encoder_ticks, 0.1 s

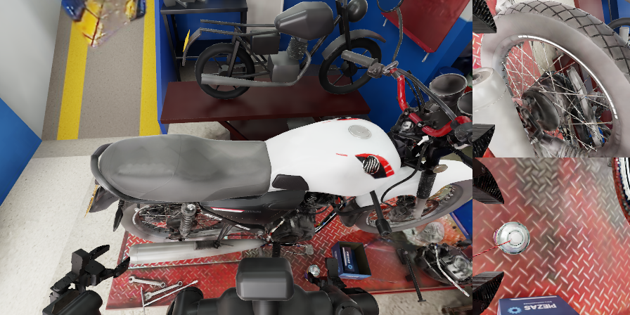R joints 58 -18 -28 -149 -40 59 -8, 190 -345 189, 50 -2 -87, -4 -100 0, 84. L joints 30 36 76 -121 11 49 -92, 266 551 490, 72 -39 -57, -48 -88 1, 105. Camera -61 75 1482, 63 -3 -78, -6 -100 -1
2705,1846,1733,357,1598,2724,1960,84,2386,2459,2917,676,2179,2608,1006,105

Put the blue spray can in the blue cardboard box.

2678,1835,1768,400,1619,2703,1958,84,2386,2459,2917,676,2179,2608,1006,105
